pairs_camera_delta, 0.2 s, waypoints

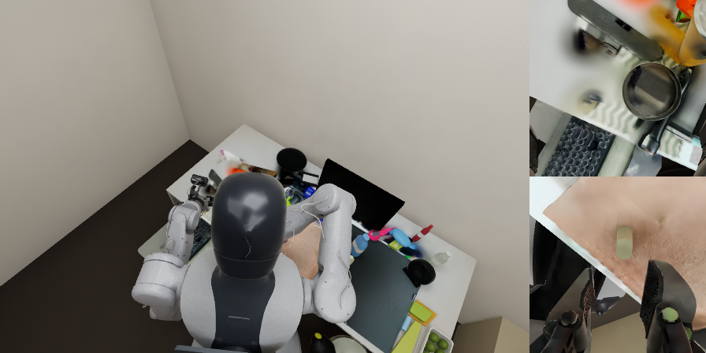R 24 357 1294, -4 57 82, 97 -16 16, 38. L -264 81 1272, 17 -32 93, 97 23 -10, 121. Camera 1332, 3 -57 -82

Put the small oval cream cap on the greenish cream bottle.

R: position x=+2 y=-1 z=+1 rotation rx=+0.1 ry=+0.2 rz=-0.2 grip=-1
